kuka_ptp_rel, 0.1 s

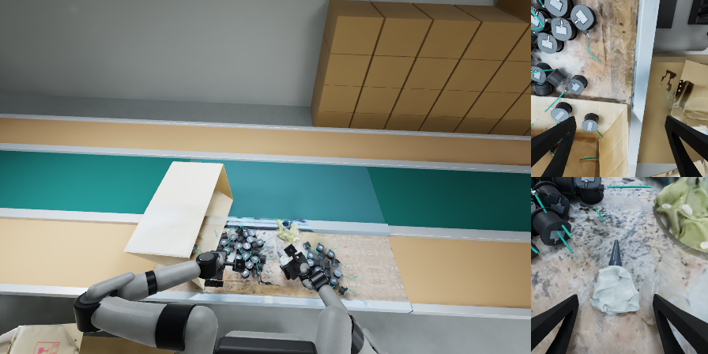R joints 9 42 -20 -125 14 44 -16, 438 -102 25, 53 46 -71, 66 -75 1, 75. L joints -55 74 -73 -140 -6 57 -57, 314 190 165, 2 1 -100, -100 -2 -2, 89. Camera -71 9 1165, 68 1 -74, 4 -100 2

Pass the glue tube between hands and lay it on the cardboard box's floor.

R: PTP_REL {A1 -0.04, A2 -0.14, A3 -0.10, A4 0.37, A5 -0.11, A6 -0.25, A7 -0.08}
R: GRIP(75.4)
